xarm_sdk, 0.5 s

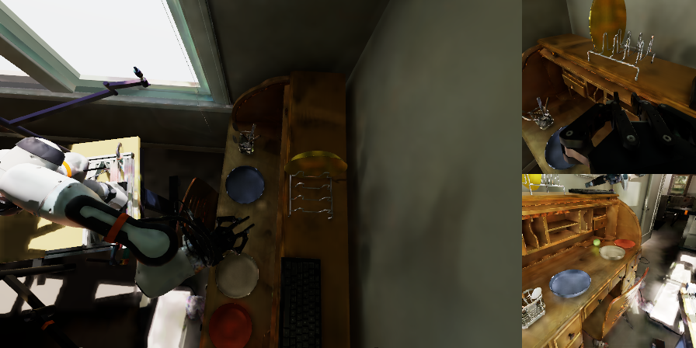R 703 -252 476, 83 43 -35, 46 -89 0, 22. Camera 739 -320 1270, 3 28 -96, 99 -13 0
arm.set_servo_cartesian([702.7, -252.1, 476.1, 179.3, -69.7, 28.2])
arm.set_gripper_position(226)

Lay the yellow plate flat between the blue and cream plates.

arm.set_servo_cartesian([777.0, -161.4, 567.6, 239.5, -69.7, -24.9])
arm.set_gripper_position(218)
